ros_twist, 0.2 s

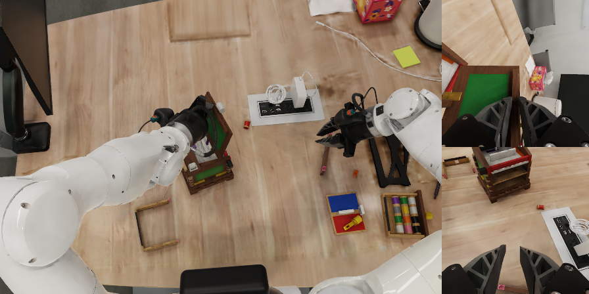R 455 -294 191, 14 63 -77, 98 -21 0, 18. L 496 1 317, 72 -46 -51, 39 -35 85, 8. Camera 16 -1 1169, 40 -2 -91, -7 -100 -1

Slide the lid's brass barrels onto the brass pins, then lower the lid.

right_twist: {linear: {x: 0.000, y: 0.000, z: 0.000}, angular: {x: 0.00, y: 0.00, z: 0.00}}
right_gripper: {position: 0.017}
left_twist: {linear: {x: 0.023, y: 0.039, z: -0.119}, angular: {x: 0.73, y: -0.84, z: -0.08}}
left_gripper: {position: 0.000}
